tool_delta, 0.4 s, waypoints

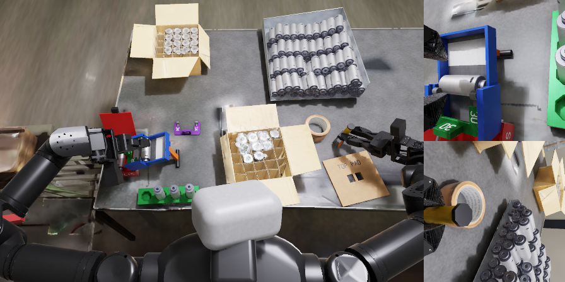R 510 1062 581, -61 49 62, 71 0 70, 22. L -268 1003 499, 32 86 39, -93 36 -5, 44. Camera 1153, -1 89 46, 100 1 0

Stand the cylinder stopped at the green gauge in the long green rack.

R497498501501499500478 L506506507498500501501
